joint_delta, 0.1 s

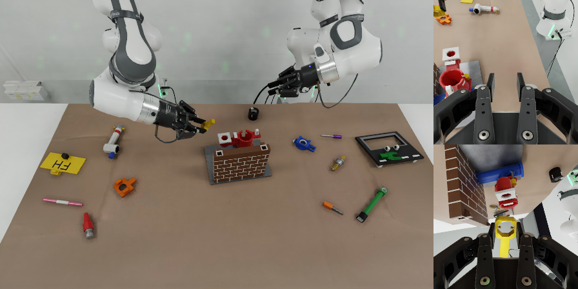R joints 2 2 11 -121 63 111 75, 491 -85 227, -14 82 -56, -98 -5 18, 34. L joints -18 -32 7 -151 -60 107 113, 335 164 255, -10 -85 -52, -100 9 3, 34. Camera 1058 -40 876, -60 1 -80, 0 100 1

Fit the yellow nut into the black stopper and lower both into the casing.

R507425514368696444515466 L503510556500371437358501
